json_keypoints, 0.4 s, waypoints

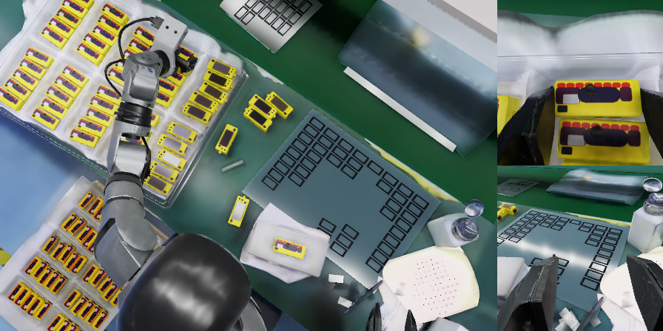R 172 -274 154, 87 40 -28, 40 -91 -6, 51. L 369 359 25, 65 6 -76, 9 -100 0, 60. Camera 117 -8 937, 14 11 -98, 59 -81 0
{"right": {"points": [66.9, -322.3, 187.5, 157.4, -241.5, 156.7, 185.9, -306.2, 152.2]}, "left": {"points": [291.4, 351.3, 115.9, 372.7, 318.9, 24.6, 365.1, 398.4, 24.6]}}

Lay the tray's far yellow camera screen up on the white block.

{"right": {"points": [93.2, -310.8, 186.3, 165.2, -209.8, 170.3, 204.2, -265.1, 151.6]}, "left": {"points": [274.8, 347.2, 159.8, 361.3, 314.2, 76.7, 361.0, 379.7, 76.2]}}
